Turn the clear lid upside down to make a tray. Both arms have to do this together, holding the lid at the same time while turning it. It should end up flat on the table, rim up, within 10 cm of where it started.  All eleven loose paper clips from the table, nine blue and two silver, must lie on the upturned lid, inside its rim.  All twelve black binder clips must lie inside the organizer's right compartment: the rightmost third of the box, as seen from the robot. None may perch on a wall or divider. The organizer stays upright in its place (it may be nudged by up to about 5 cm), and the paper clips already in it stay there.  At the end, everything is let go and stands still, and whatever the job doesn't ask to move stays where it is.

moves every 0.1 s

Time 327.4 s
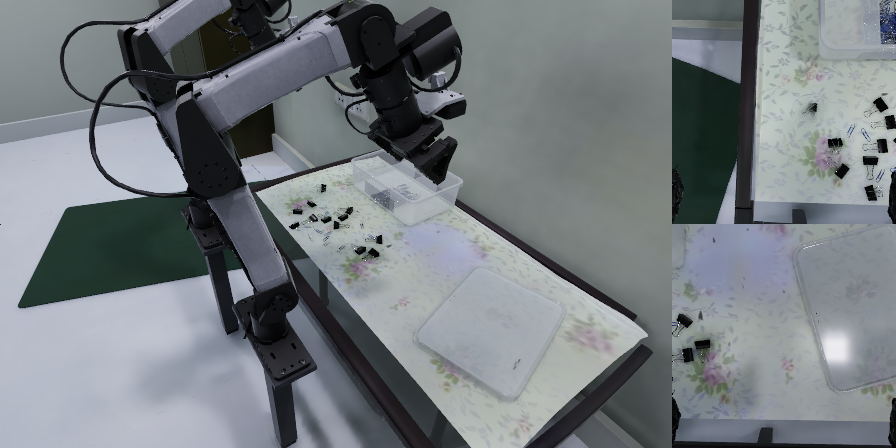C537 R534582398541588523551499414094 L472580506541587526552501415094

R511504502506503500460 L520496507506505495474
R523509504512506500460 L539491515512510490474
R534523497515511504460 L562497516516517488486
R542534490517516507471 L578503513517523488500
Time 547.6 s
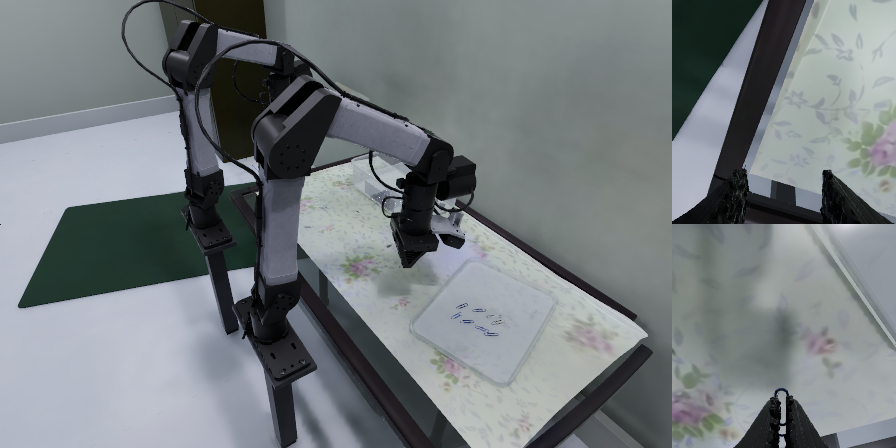C537 R537640399498600499511500401005 L464629515500600500578500437036

R557495437500519499495
R557499437500519499495
R558500436500520498495
R557502442500517496495
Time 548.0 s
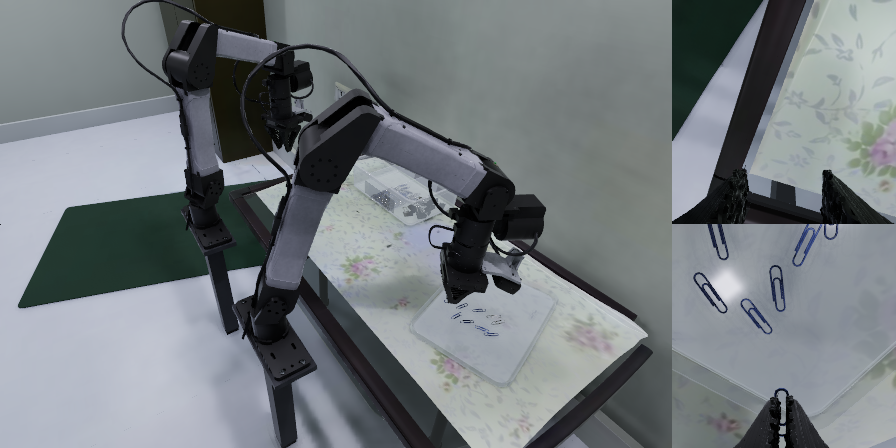C537 R556643378497600500487500401005 L464629515500600500578500437036

R557504448499515494495
R540513464499510495495
R526520476499507497495
R512519488499504498495
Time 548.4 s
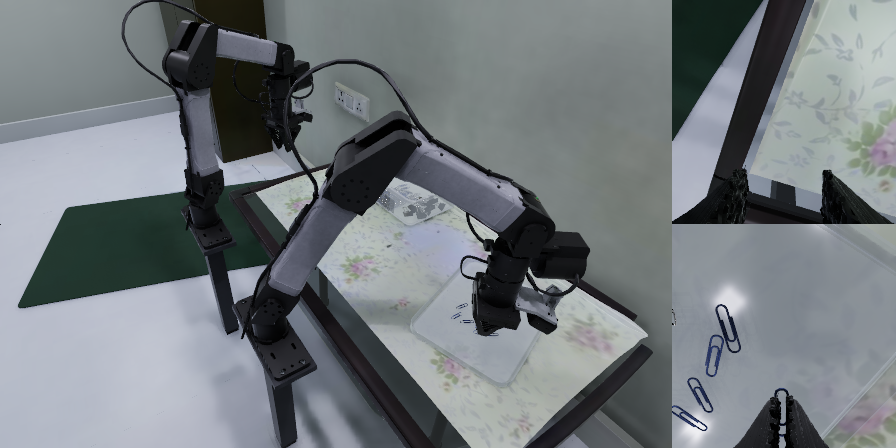C537 R565650367497600500476500403005 L464629515500600500578500437036

R507516493499502499495
R505508494
R505503494
R505500494
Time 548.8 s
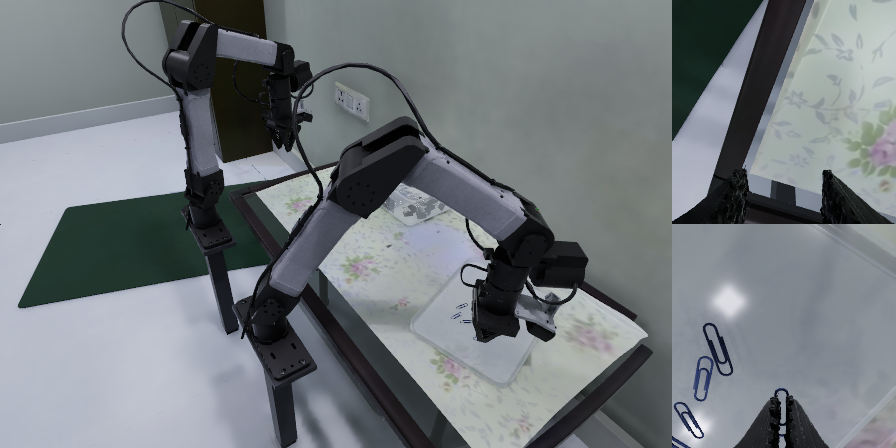C537 R565654367497600500476500403005 L464629515500600500578500437036

R505499494
R504499495
R503499496
R502499498
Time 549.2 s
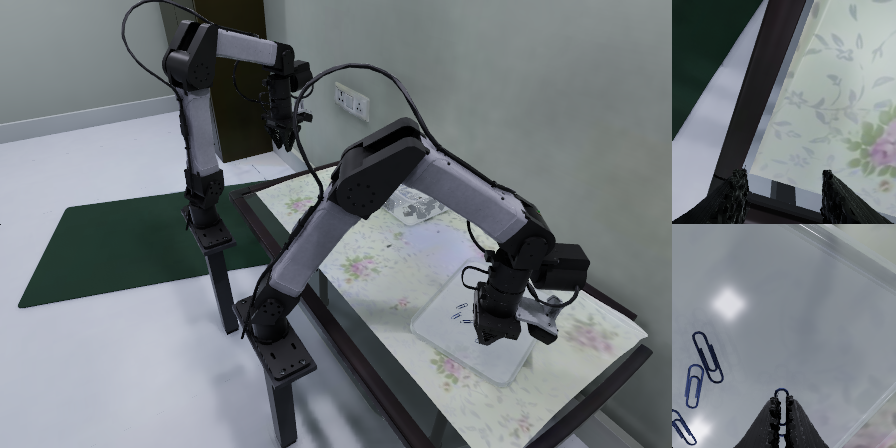C537 R566654366498600500475499403005 L464629515500600500578500437036

R503498499
R502498500
R502498500
R502498500
R502498500
R502498500
R502498500
R502498500
R502498500
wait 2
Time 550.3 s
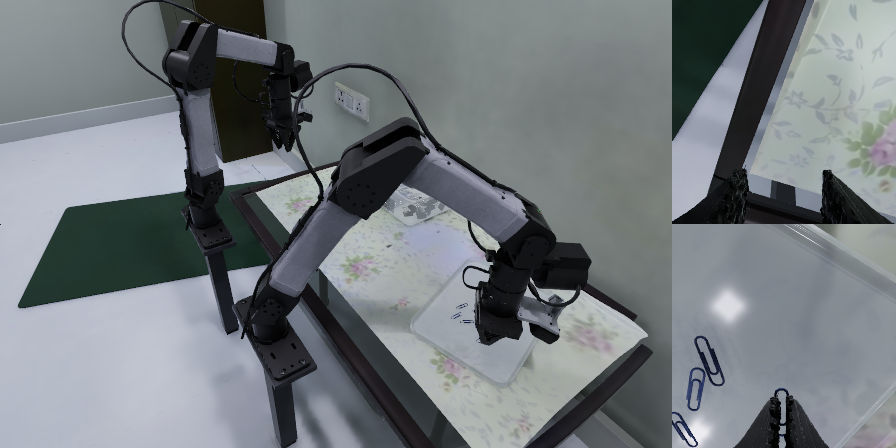C537 R566653366499600500475499403005 L464629515500600500578500437036

hold
hold
R493491501501501503524
R485482502501502507524
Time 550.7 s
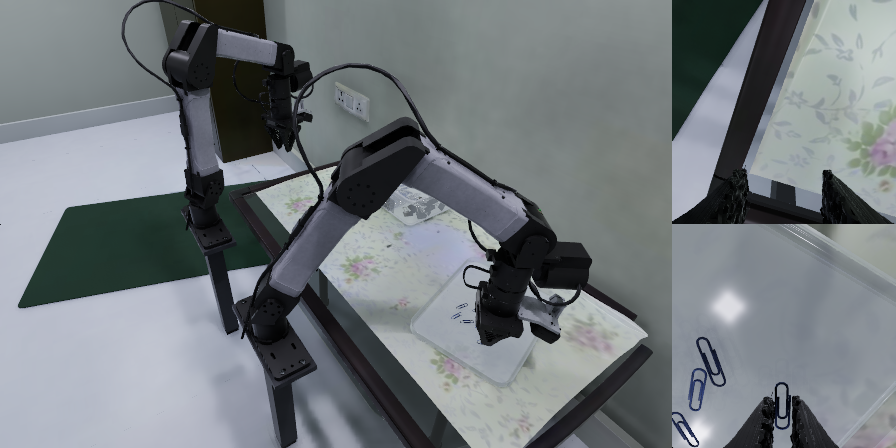C537 R567653366499600500474499403019 L464629515500600500578500437036

R489466509501503502518
R494455516501504498500
R477459540501502497500
R462463563502498497500
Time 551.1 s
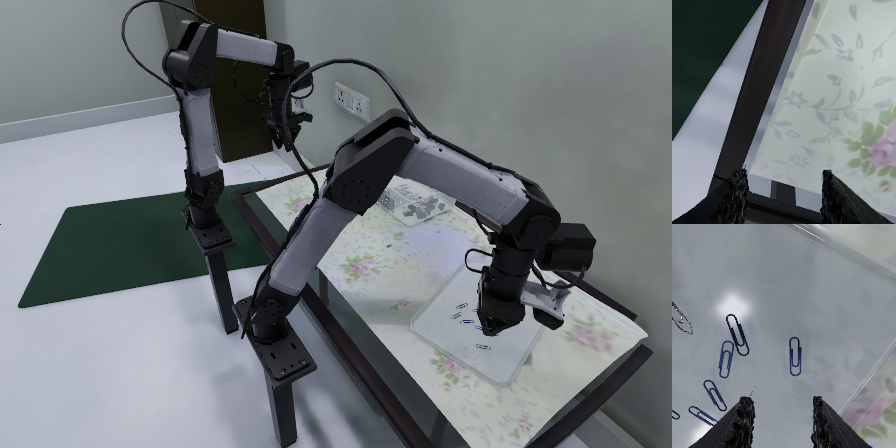C537 R566644370500600500471500404028 L464629515500600500578500437036

R445472580502495500500
R439483582503496502500
R440490576503498503500
R441493573503499502500
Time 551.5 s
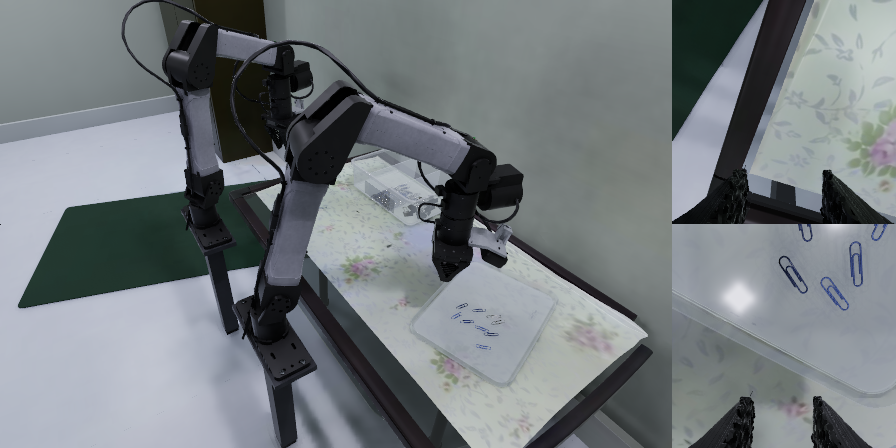C537 R550639397501600500481500402028 L464629515500600500578500437036

R443493574504498501500
R443494575504498500500
R445497575504498500500
R446500574505498500500
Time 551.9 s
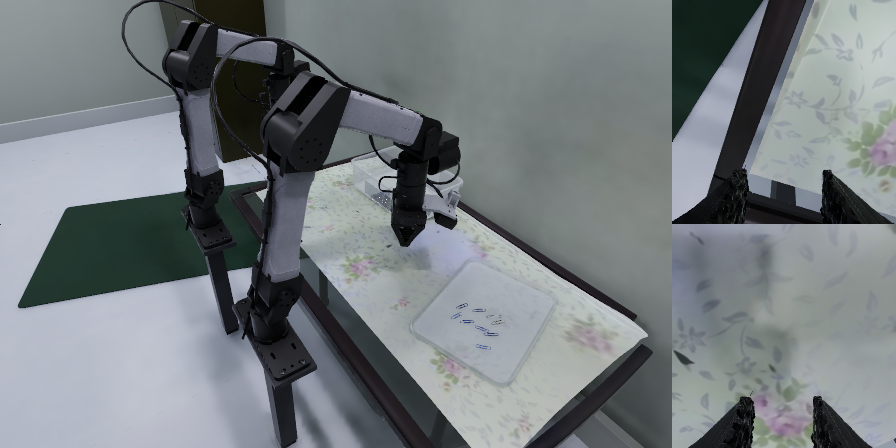C537 R534638422501600501490501401028 L464629515500600500578500437036

R447503573505498500500
R448506572504497501500
R449511573503497501500
R451514575503496501500
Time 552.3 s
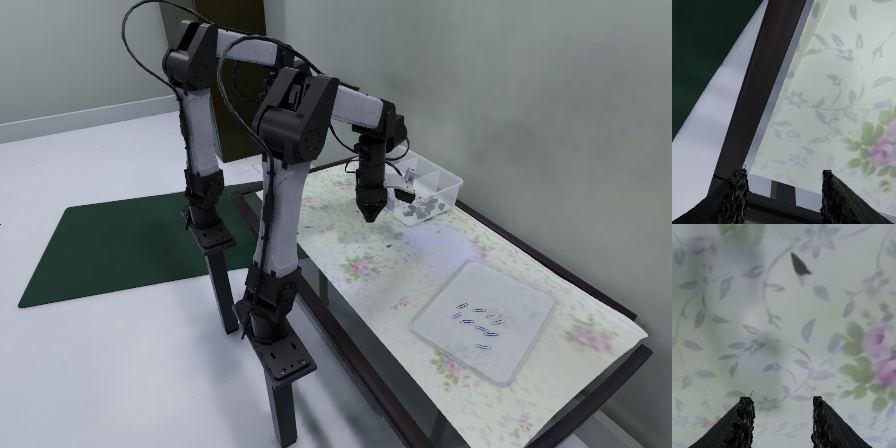C537 R517640446502600503499503400028 L464629515500600500578500437036

R451516572503496501500
R452515570502495501500
R456514564502496501500
R459514559501495501500
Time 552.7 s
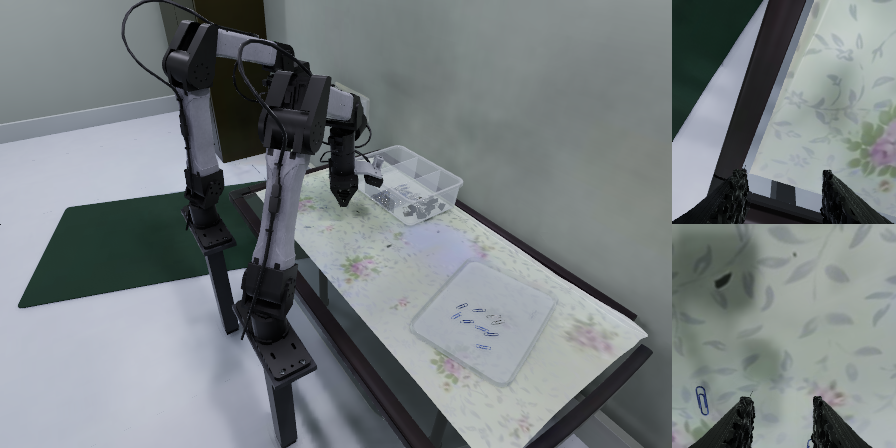C537 R504645467502600505507505400028 L464629515500600500578500437036

R465512547501496501500
R470510538500497501500
R476508524499498501500
R481506516498498501500
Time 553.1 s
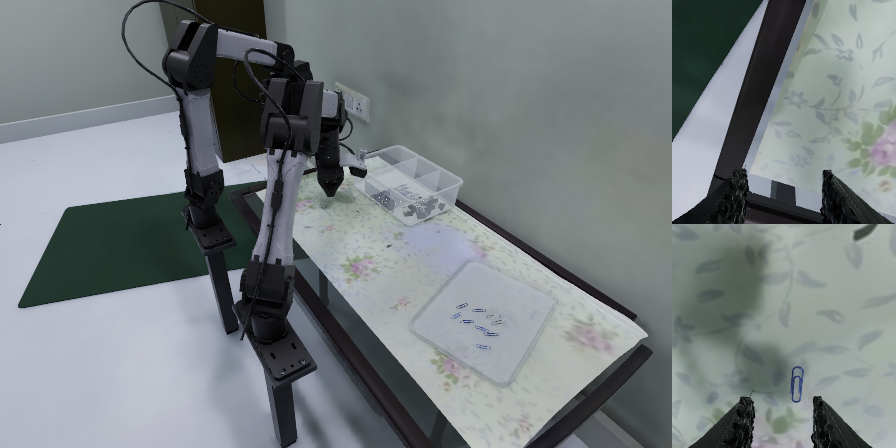C537 R495648485502599510512509401028 L464629515500600500578500437036

R486505504497498501500
R490504498496499501500
R492504493496499501500
R492504493496499501500
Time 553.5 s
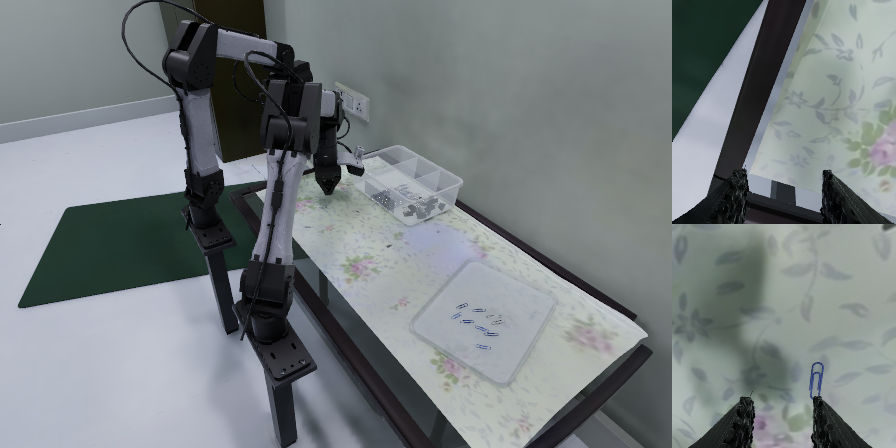C537 R494649487502599510512510401028 L464629515500600500578500437036

R492504493496499501500
R492504493496499501500
R493504494496499501500
R495504495497499501500
R498503497
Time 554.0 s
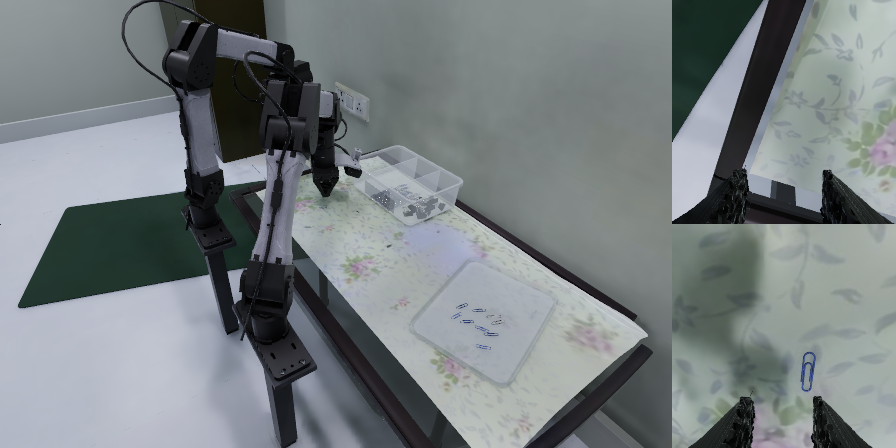C537 R492650485501600507513507401028 L464629515500600500578500437036

R499500499
R500499500
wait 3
R500508498499500501500
R499517496497500501500
